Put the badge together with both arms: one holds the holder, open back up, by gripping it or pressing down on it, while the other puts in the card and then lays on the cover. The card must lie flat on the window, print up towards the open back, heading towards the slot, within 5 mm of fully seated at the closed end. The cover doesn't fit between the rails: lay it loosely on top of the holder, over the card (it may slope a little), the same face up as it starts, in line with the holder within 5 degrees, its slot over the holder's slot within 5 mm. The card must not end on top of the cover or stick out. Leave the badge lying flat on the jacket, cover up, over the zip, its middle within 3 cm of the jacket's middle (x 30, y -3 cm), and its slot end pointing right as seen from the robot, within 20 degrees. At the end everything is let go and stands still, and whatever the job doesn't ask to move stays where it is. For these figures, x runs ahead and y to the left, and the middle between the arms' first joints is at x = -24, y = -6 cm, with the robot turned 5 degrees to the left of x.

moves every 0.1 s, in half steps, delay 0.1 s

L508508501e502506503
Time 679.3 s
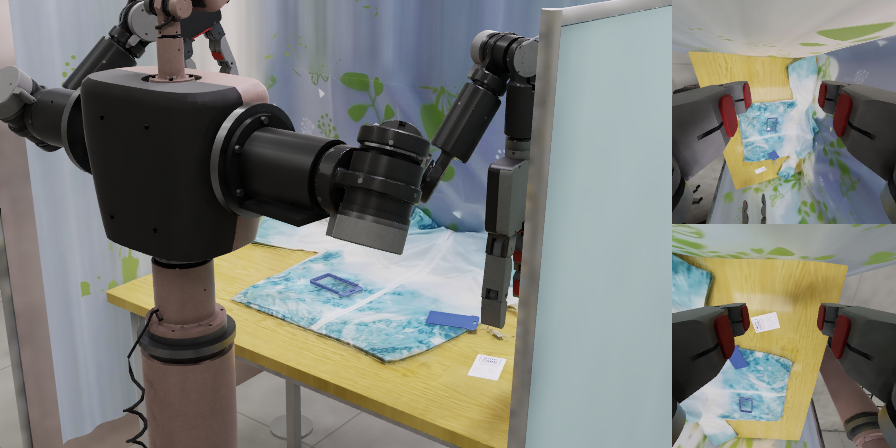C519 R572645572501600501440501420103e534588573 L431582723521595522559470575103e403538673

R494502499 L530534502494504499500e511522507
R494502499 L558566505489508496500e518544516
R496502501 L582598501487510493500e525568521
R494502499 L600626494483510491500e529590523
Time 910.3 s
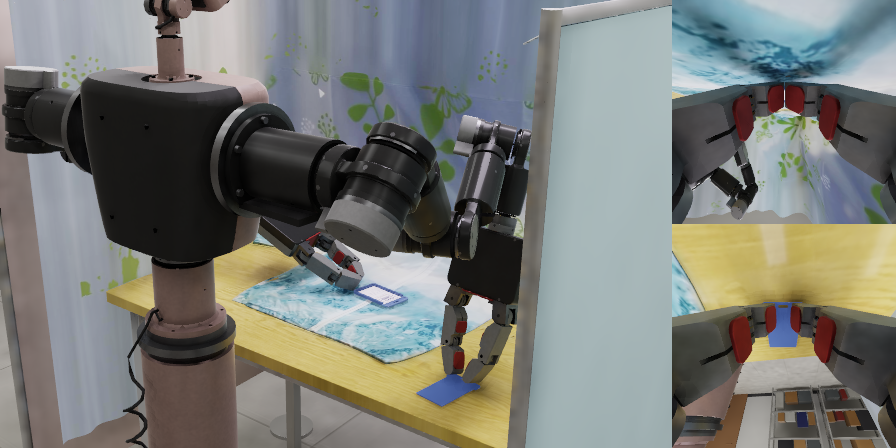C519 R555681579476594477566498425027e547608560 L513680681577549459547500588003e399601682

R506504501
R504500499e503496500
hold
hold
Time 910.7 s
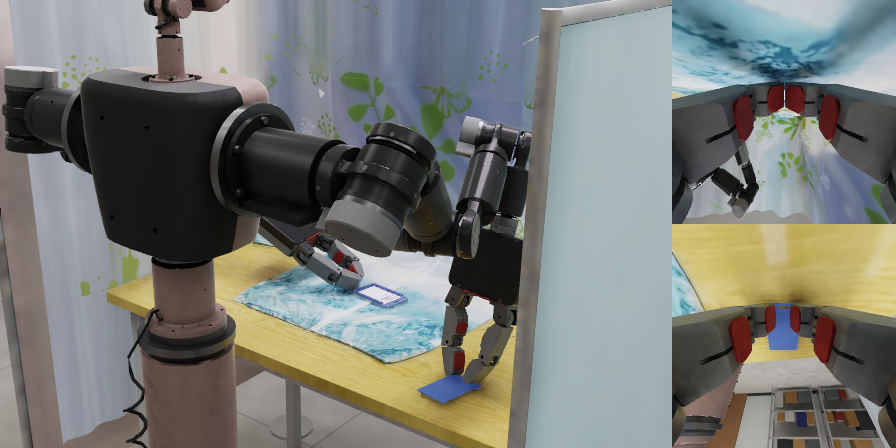C519 R556682580475594477566499425026e548607560 L513680681577549459547500588003e399601682

hold
hold
R500498500
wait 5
R498500501
R497500500
R493498498498498501500
R490498497
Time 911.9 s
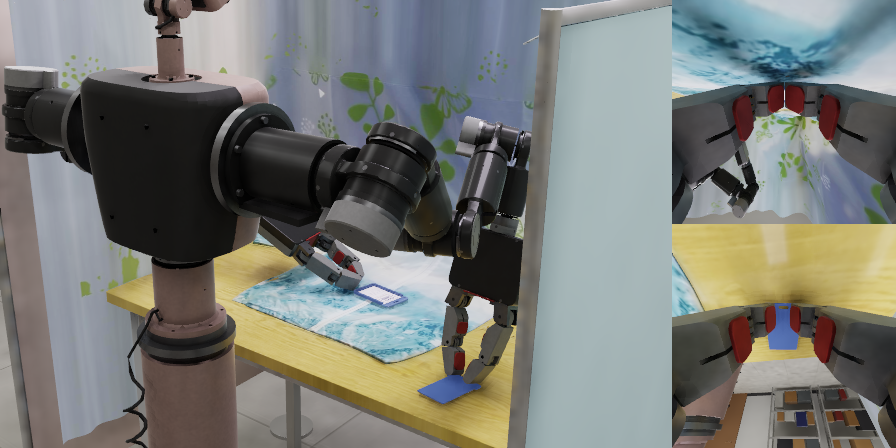C519 R556682579475594477566499425026e547607560 L513680681577549459547500588003e399601682

R488500497498498501500
R486500496498496504500
R483500495498496504500
R481500495497496502500
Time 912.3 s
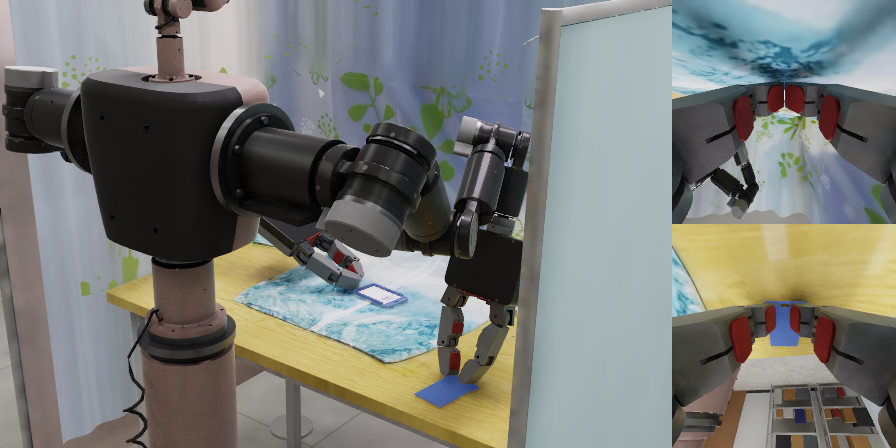C519 R553681579474593475568499426026e547607560 L513680681577549459547500588003e399601682

R483500495
R486500496498496501500e502504496
R486500496498496504500e505504496
R486500496
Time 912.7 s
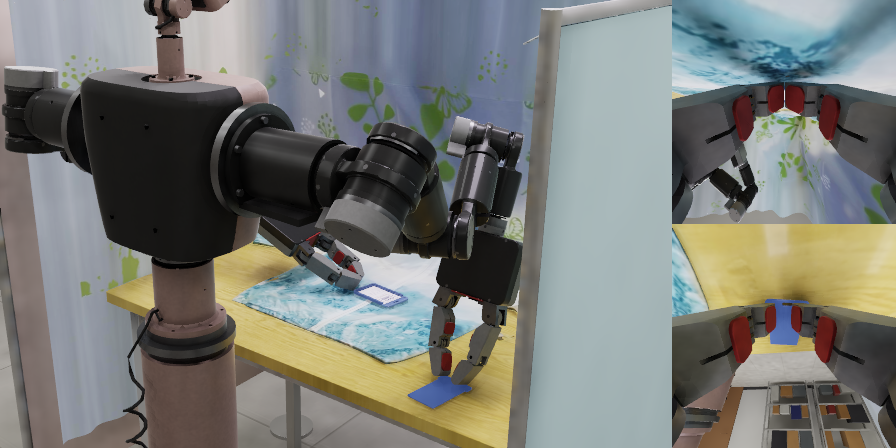C519 R549681578473592472570499429027e546608560 L513680681577549459547500588003e399601682

R488500497
R490500497498498501500
R490500497
R490500497498498501500
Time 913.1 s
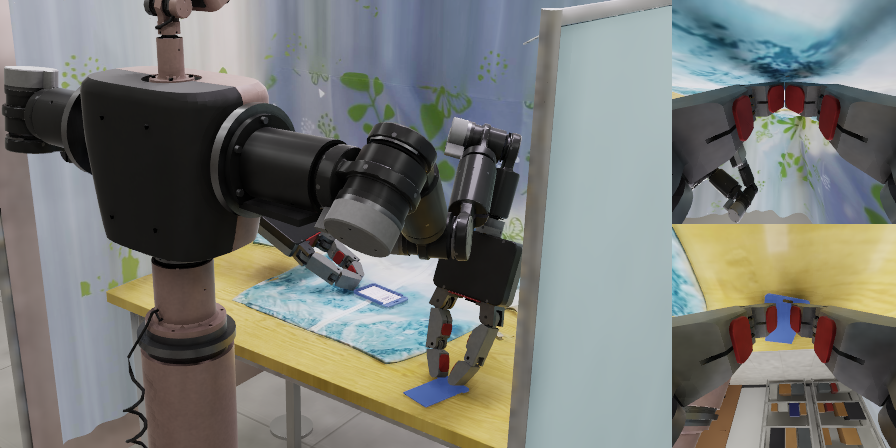C519 R548681577473592471571499430026e545609560 L513680681577549459547500588003e399601682

R490500497
R493500498498498501500
R493500498
R494500499
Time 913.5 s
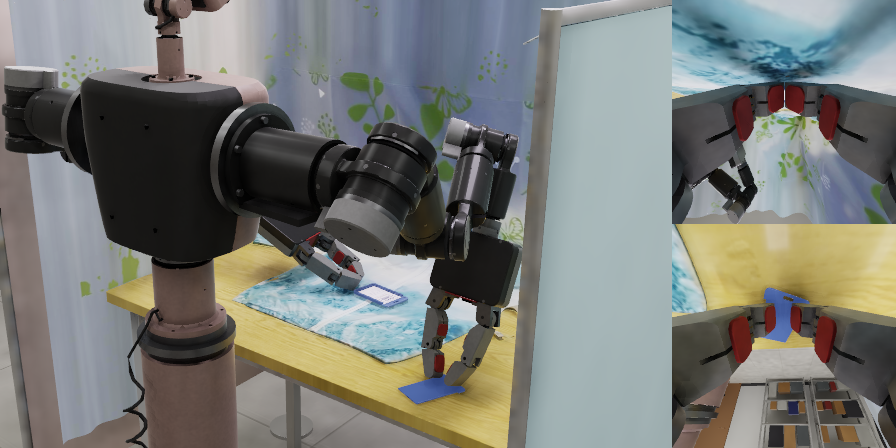C519 R546681576472591470572499430026e544609561 L513680681577549459547500588003e399601682

R494500499498498501500
R495500497e509500495
R496500498e508502494
R498500497
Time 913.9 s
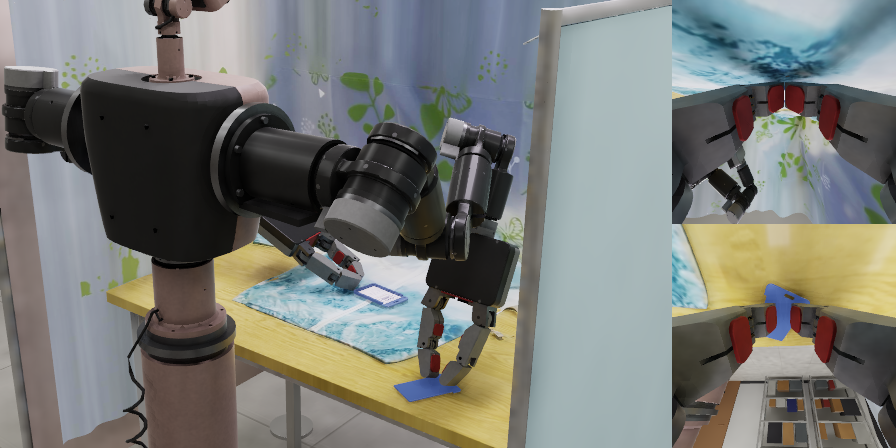C519 R544681576471591469572499431026e545609561 L513680681577549459547500588003e399601682

R494500499498498501500
R494500499
R495500497
R494500499
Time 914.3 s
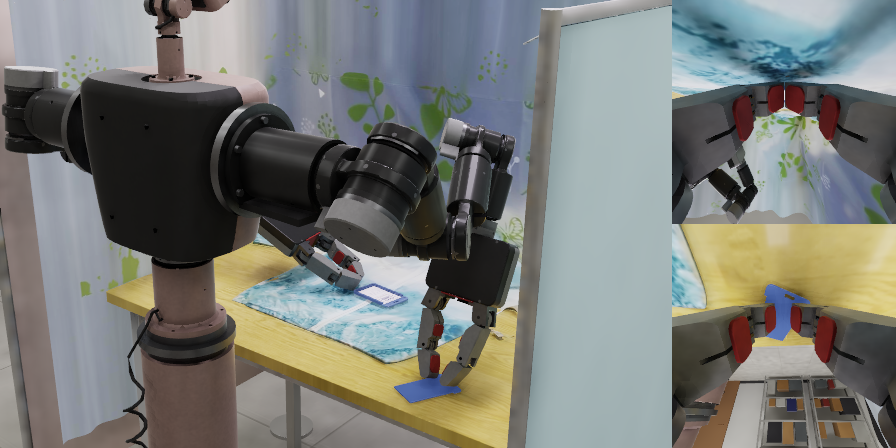C519 R544681576472591469573499431026e545609561 L513680681577549459547500588003e399601682

R494500499500498503500
R494500499
R496500498
hold
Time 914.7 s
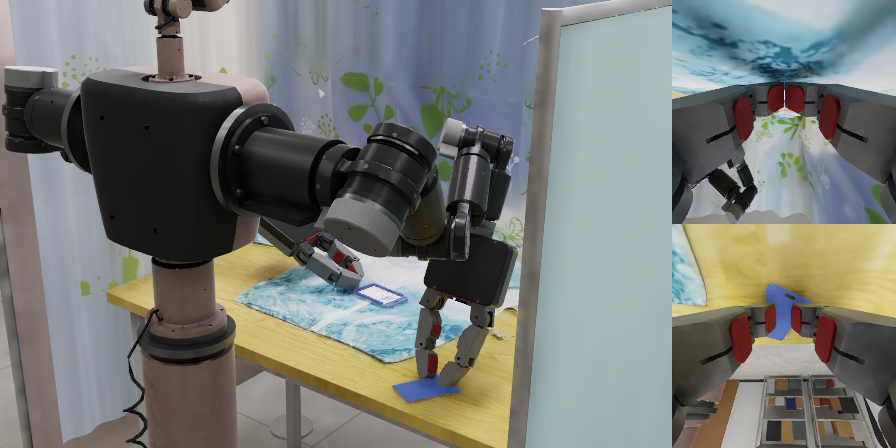C519 R543681576471590468573499432026e545609561 L513680681577549459547500588003e399601682

hold
hold
hold
R498494501
R501486502
